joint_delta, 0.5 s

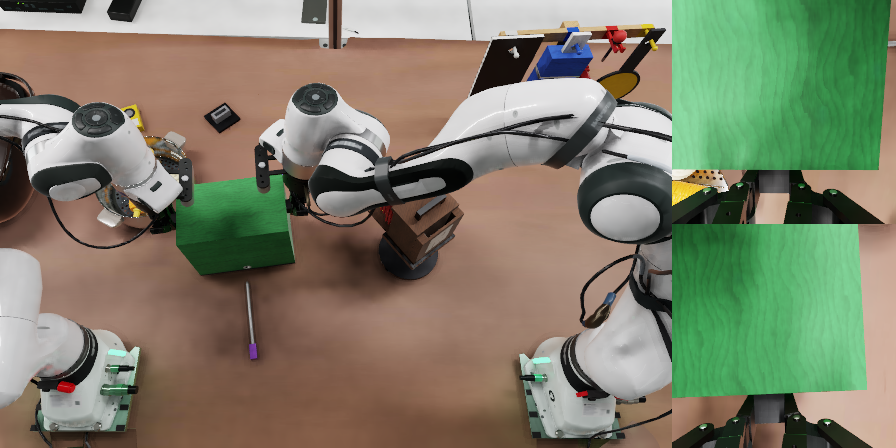R joints 29 29 36 -101 -16 132 -28, 319 85 180, -3 17 -99, 99 16 0, 26. L joints -82 -48 54 -163 45 121 15, 275 356 181, 0 0 -100, -99 -15 0, 25. Camera -151 -7 1105, 42 0 -91, 2 -100 1

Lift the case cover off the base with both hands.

R482474525515514458496475 L506455452525464428505475
